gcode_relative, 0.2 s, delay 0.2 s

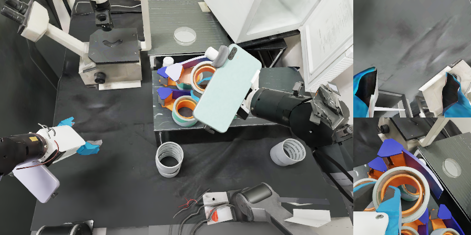R 293 -144 284, 72 34 -60, 66 -61 45, 18. L 275 205 137, 48 -14 -87, 71 63 29, 81. Camera -3 5 714, 45 -14 -88, -18 -98 7

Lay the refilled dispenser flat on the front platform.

T1 G91 G1 X0.5 Y-51.8 Z1.6 A6.8 B1.2 C-15.7 S0.0
T2 G91 G1 X0.0 Y0.0 Z0.0 A0.0 B0.0 C0.0 S82.0
